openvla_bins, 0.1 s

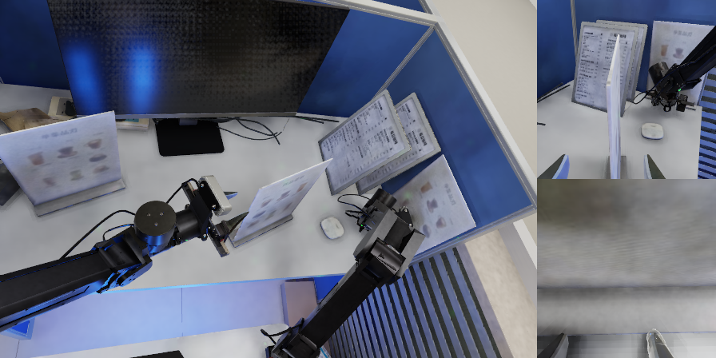R 377 172 1088, 53 34 78, 13 87 -47, 50. L -65 54 685, 80 -31 51, 52 78 -34, 45. Camera 878, 30 -49 -82

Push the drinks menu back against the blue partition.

127 127 127 128 128 128 146 128 128 128 128 128 128 132
